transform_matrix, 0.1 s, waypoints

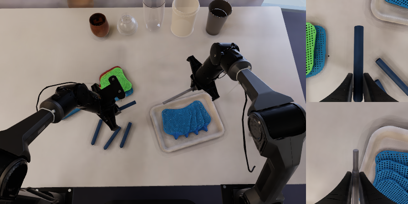R 377 -163 71, 2 20 -98, -87 -47 -11, 8. L 290 111 77, 15 -36 -92, -90 -44 2, 13. Camera 2 -7 858, 38 -1 -93, -1 -100 0
right matrix: 0.486 -0.874 0.019 0.377 -0.858 -0.473 0.198 -0.163 -0.164 -0.113 -0.980 0.071; gripper: 0.008
left matrix: 0.415 -0.897 0.154 0.290 -0.823 -0.442 -0.357 0.111 0.388 0.021 -0.921 0.077; gripper: 0.013

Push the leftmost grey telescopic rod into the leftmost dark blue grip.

right matrix: 0.387 -0.920 0.054 0.384 -0.904 -0.367 0.219 -0.147 -0.181 -0.134 -0.974 0.081; gripper: 0.000
left matrix: 0.355 -0.924 0.139 0.297 -0.845 -0.381 -0.375 0.089 0.399 0.016 -0.917 0.085; gripper: 0.000
